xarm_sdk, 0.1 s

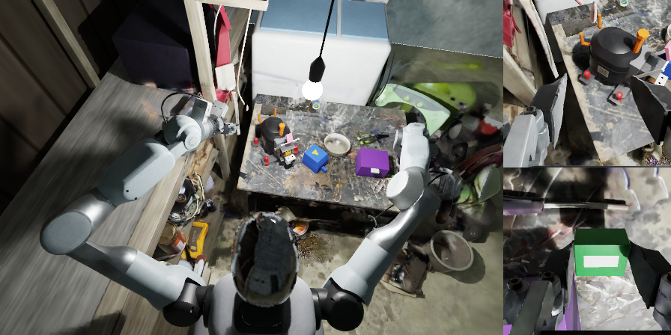R 546 -604 62, -5 -20 -98, -97 23 0, 40. L 583 121 384, 68 -35 -64, -46 -89 0, 50. Camera -97 19 1188, 52 2 -85, 3 -100 -1
right.set_servo_cartesian([545.6, -603.6, 61.6, 179.9, -12.1, -103.4])
right.set_gripper_position(366)
left.set_servo_cartesian([583.2, 120.7, 384.5, -179.9, -50.0, -27.7])
left.set_gripper_position(461)

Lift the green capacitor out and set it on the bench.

right.set_servo_cartesian([545.5, -630.6, 58.0, 181.4, -21.6, -104.8])
right.set_gripper_position(250)
left.set_servo_cartesian([583.3, 120.8, 384.7, -179.9, -50.0, -27.7])
left.set_gripper_position(458)
